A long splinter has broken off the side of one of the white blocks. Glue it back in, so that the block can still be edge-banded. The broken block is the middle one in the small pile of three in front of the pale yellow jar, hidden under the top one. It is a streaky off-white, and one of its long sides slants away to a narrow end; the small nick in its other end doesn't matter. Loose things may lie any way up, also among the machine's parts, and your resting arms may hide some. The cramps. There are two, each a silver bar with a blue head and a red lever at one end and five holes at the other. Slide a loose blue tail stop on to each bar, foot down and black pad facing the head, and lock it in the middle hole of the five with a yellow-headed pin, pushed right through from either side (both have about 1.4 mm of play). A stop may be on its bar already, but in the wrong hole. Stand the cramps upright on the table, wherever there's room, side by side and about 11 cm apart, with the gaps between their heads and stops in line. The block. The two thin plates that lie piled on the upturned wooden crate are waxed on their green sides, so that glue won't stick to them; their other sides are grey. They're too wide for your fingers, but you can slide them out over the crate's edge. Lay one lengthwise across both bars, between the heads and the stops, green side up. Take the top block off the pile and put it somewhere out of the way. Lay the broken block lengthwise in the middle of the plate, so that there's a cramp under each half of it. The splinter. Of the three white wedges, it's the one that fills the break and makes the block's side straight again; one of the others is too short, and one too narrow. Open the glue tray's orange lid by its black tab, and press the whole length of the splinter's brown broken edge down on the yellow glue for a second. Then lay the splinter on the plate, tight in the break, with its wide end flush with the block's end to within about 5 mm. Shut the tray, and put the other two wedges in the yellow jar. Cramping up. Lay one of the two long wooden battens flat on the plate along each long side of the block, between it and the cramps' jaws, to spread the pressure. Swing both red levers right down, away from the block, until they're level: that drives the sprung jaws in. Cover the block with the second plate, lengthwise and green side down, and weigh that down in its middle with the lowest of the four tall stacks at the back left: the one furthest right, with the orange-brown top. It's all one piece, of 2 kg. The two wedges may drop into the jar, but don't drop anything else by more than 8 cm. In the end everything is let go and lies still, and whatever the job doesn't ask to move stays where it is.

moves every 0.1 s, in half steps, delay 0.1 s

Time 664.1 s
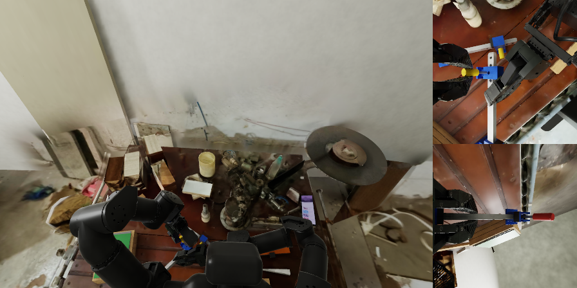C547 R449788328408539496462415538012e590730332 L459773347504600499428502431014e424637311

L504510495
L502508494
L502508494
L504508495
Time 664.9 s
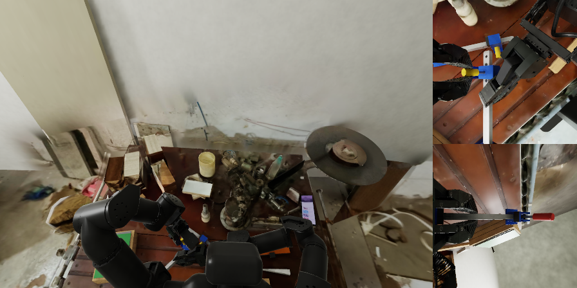C547 R449788328408539496462415538012e590730332 L460777345505600499427503431014e424638314

L504508495
L504508495
L504510495
L502508494
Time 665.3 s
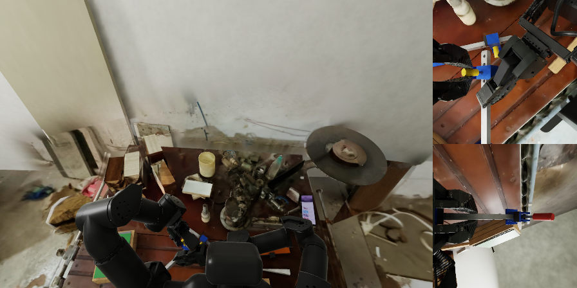C547 R449788328408539497462415538012e590730332 L461778345505600499427503431014e425639315

L502508494
L504508495
L504508495
L504510495
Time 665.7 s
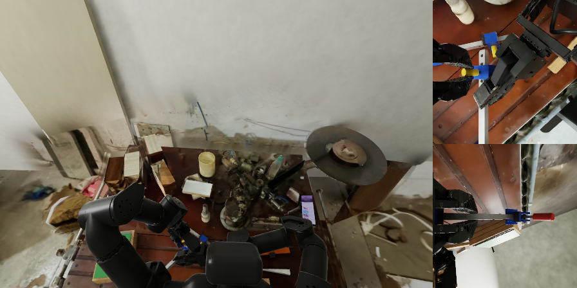C547 R449788328408539497462415538012e590730332 L462779344505600499427503431014e426639317

L505510493
L505510493
L501506496
L501502496
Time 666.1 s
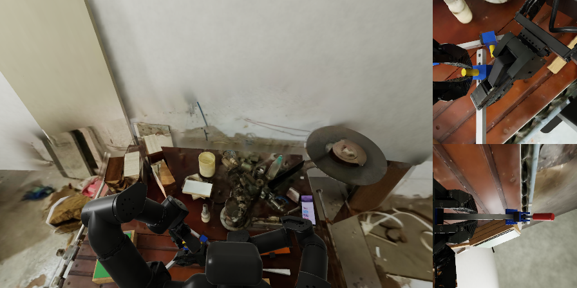C547 R449788328408539496462415538012e590730332 L462781343505600499427503431014e426640318

hold
hold
L499502497500500500514
L499502497500500500514
L499500497500500500512
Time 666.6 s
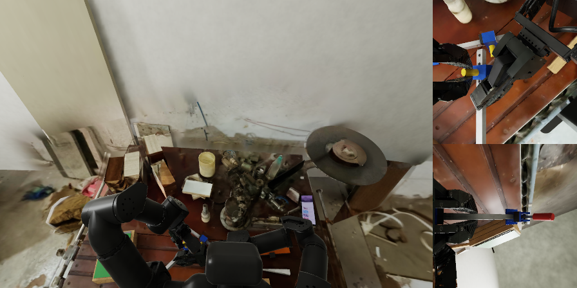C547 R449788328408539496462415538012e590730332 L462781343505600499427503431018e427640318

L499500502500500500505
hold
hold
hold
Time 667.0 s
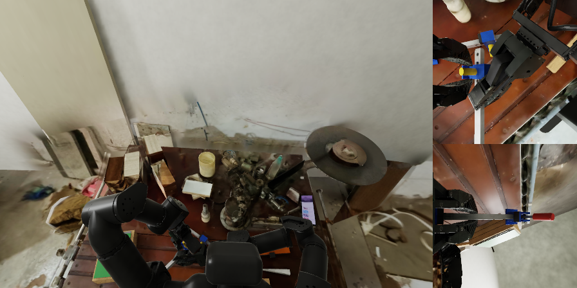C547 R449787328408539497463415538012e590730332 L462781343505600499427503431026e426640318

hold
L499482502
L497466501
L500448506
L500440504
L502460505
